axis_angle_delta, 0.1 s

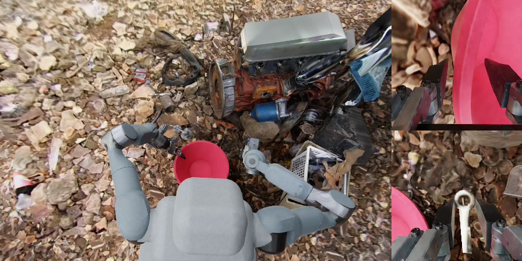R 402 -241 245, 40 -6 -91, -13 -99 1, 24. L 390 116 97, -26 -59 -76, -26 -72 65, 40. Camera 1 34 1577, 36 0 -93, 4 -100 1

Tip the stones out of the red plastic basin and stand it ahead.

right position: -0.5 2.8 -1.3; rotation: -0.34 0.89 -0.31 0.9; gripper: 0.0
left position: -0.4 -0.1 0.1; rotation: -0.55 0.83 -0.12 0.7; gripper: 5.0
